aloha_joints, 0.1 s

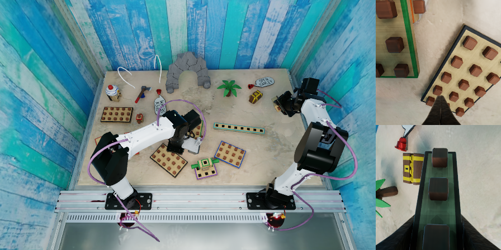R joints -19 99 72 -32 -22 34, 423 -384 125, 57 20 -80, -55 -62 -55, 32. L joints -48 96 74 -68 -6 54, 212 95 96, 7 7 -100, -98 21 -5, 0. Camera -152 25 943, 49 2 -87, 0 -100 -2
[-0.838, 1.684, 1.295, -1.189, -0.105, 0.940, 0.00, -0.332, 1.720, 1.265, -0.566, -0.387, 0.596, 0.35]

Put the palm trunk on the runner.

[-0.838, 1.684, 1.295, -1.189, -0.105, 0.940, 0.00, -0.328, 1.732, 1.354, -0.811, -0.451, 0.770, 0.00]
